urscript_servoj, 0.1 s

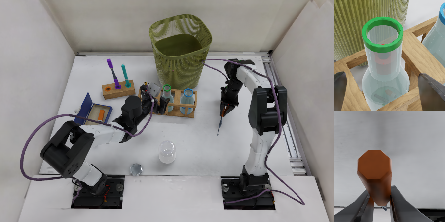R joints 5 119 95 -74 -9 19, 325 -236 67, -17 15 -98, -26 -96 -10, 15. L joints -36 87 34 49 1 1, 358 44 164, 80 -59 -8, -60 -80 -1, 61. Camera -167 14 940, 50 1 -87, 0 -100 -1
servoj([0.0873, 2.0764, 1.6584, -1.2892, -0.1616, 0.3308]) # right
rq_move(213) # right
servoj([-0.6306, 1.5173, 0.5920, 0.8557, 0.0103, 0.0135]) # left
rq_move(82) # left

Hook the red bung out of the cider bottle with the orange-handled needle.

servoj([0.1881, 1.8226, 1.6091, -1.2071, -0.2372, 0.2231]) # right
rq_move(255) # right
servoj([-0.6416, 1.5242, 0.5819, 0.8727, 0.0075, 0.0133]) # left
